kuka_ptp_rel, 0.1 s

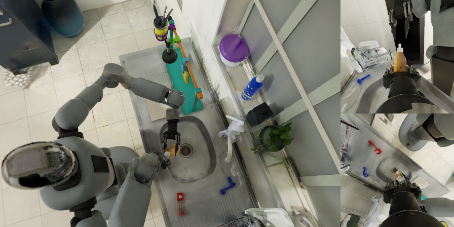R joints -89 -69 75 128 -12 30 -25, 355 -32 285, 31 20 -93, -59 81 -2, 49. L joints 17 -45 34 -81 -43 -14 75, 392 -13 161, -35 -89 -30, -89 42 -20, 53. Camera 347 -166 1444, 8 28 -96, 96 -29 0

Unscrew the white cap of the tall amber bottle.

R: PTP_REL {A1 -0.65, A2 -0.34, A3 -0.08, A4 -0.07, A5 -0.32, A6 -0.56, A7 0.00}
R: GRIP(48.3)
L: GRIP(12.5)
